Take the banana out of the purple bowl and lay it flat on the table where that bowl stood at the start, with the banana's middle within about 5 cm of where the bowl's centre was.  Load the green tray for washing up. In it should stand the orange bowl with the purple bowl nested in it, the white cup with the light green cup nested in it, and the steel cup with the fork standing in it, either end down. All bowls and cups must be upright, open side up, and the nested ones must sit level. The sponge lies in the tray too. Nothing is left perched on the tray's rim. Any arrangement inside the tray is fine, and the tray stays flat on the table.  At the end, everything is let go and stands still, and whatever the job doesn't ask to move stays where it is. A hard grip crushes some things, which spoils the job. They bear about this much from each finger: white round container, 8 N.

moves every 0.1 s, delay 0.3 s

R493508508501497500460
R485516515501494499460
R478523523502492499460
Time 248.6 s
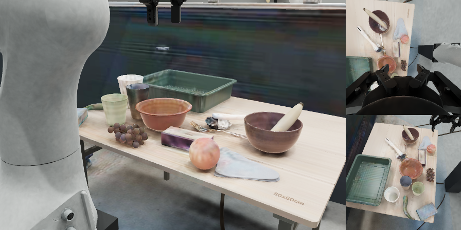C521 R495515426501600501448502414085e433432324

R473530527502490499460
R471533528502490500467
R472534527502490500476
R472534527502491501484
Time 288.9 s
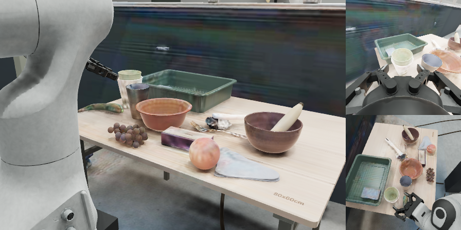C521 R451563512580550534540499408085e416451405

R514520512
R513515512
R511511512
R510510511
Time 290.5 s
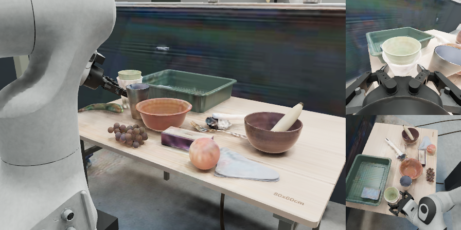C521 R461579517580550533538499408085e415463415

R498501500
R498501500
hold
hold
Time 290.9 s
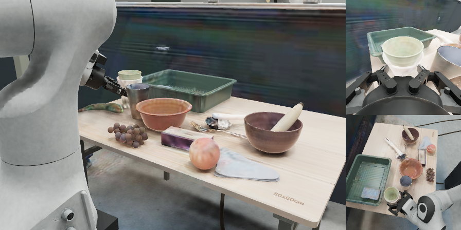C521 R462580518579550535540500408085e416463416

hold
hold
R501499499500500499494
R500499499500500499494
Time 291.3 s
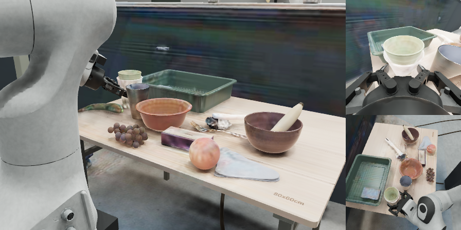C521 R461580518579550535540500408085e416463416

R500499499500500499495
hold
hold
hold
hold
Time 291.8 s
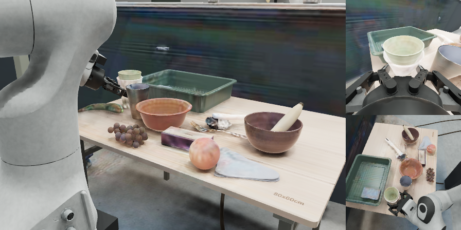C521 R462580518579550535540500408079e416463416

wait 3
R500494499
R500489499
R500482499
R499477499
R499466499
R499458498
R499447496498496501500
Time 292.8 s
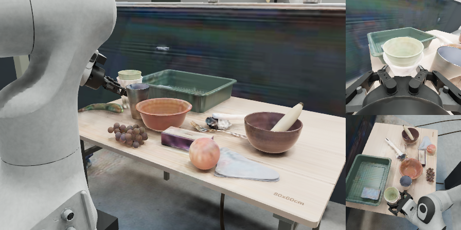C521 R462580518580549535540500408078e416463416

R500439493498493501500
R505432495497488501500
R509430497497485501500
R516447505496484502500
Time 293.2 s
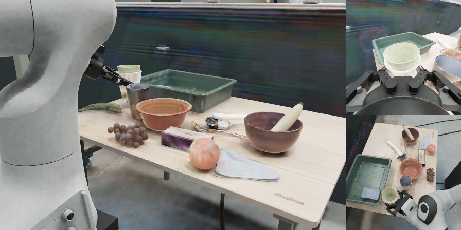C521 R461569521580548537541502409078e418457413

R521466511495485504500
R525487516495486504500
R527500522495488503500
R528507526496488502500
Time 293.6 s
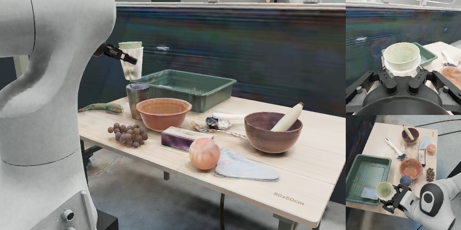C521 R464550525575546547552502415078e424447406

R527509532497489501500
R526510537498488501500
R526511540498489501500
R526512541498489501500
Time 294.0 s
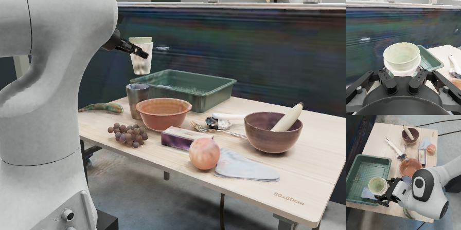C521 R472548530569549554561501421078e430446407

R526511542499489500500
R526511543499488500500
R526511543499488500500
R526511543500489501500
